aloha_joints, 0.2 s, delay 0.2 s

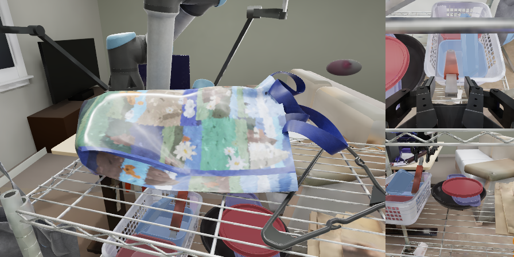R joints -135 -29 131 -220 -119 43, 350 -325 155, -5 -63 -77, -100 8 0, 46. Camera 486 -923 559, -19 90 -39, 98 20 0
[-2.348, -0.504, 2.292, -3.844, -2.078, 0.746, 0.54]

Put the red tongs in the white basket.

[-2.334, -0.525, 2.307, -3.827, -2.088, 0.759, 0.54]
